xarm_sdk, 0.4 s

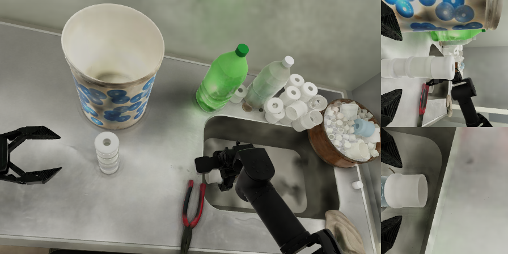R 436 -336 30, 2 -7 -100, 97 25 0, 77. L 374 152 268, 26 -95 -18, -96 -27 0, 78. Camera 163 -4 984, 42 -20 -89, 6 -97 25
right.set_servo_cartesian([435.8, -336.5, 29.7, 179.9, 3.9, 104.6])
right.set_gripper_position(696)
left.set_servo_cartesian([373.6, 151.7, 268.0, -178.6, -79.9, -76.0])
left.set_gripper_position(699)

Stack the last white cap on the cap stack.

right.set_servo_cartesian([435.9, -336.4, 19.8, 180.0, 3.9, 104.7])
right.set_gripper_position(699)
left.set_servo_cartesian([373.5, 151.5, 267.8, -178.5, -79.9, -76.0])
left.set_gripper_position(700)
